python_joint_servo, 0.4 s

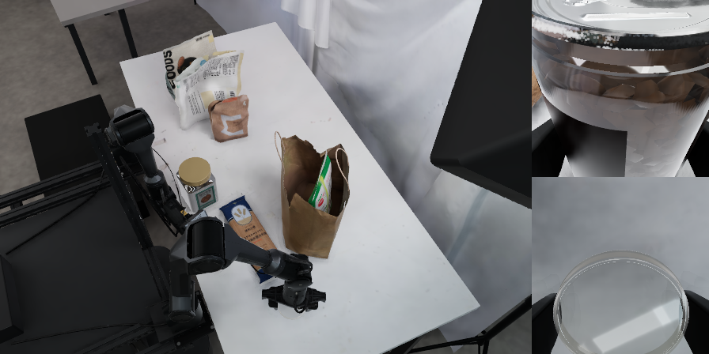R joints -19 101 -49 0 45 -82, 261 -389 43, -2 1 -100, 89 -45 -2, 75. L joints -84 127 -43 -15 -57 3, 119 -157 38, 35 -86 -38, -93 -38 0, 74. Camera 23 -745 1217, 24 53 -81, 91 -41 0
right.servo_j([-0.340, 1.765, -0.863, 0.005, 0.780, -1.438])
right.gripper.move(0.075)
left.servo_j([-1.463, 2.218, -0.751, -0.255, -0.999, 0.045])
left.gripper.move(0.074)

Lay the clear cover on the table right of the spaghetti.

right.servo_j([-0.355, 1.832, -0.859, -0.005, 0.694, -1.467])
right.gripper.move(0.034)
left.gripper.move(0.033)
